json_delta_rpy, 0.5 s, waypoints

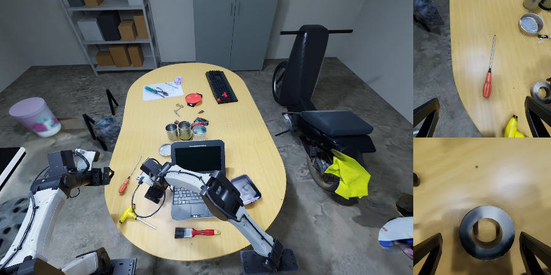R 304 155 39, 14 37 -92, 92 -39 -2, 89. L 315 354 204, 64 -7 -76, -8 -100 2, 97. Camera -110 -66 873, 67 -3 -75, -5 -100 0

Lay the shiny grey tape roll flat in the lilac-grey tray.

{"right": {"position": {"x": 6.2, "y": 1.6, "z": -21.9}, "rotation": {"roll": -1.6, "pitch": -0.6, "yaw": -5.5}, "grip": 0.49}, "left": {"position": {"x": -0.1, "y": 0.0, "z": -0.3}, "grip": 1.00}}
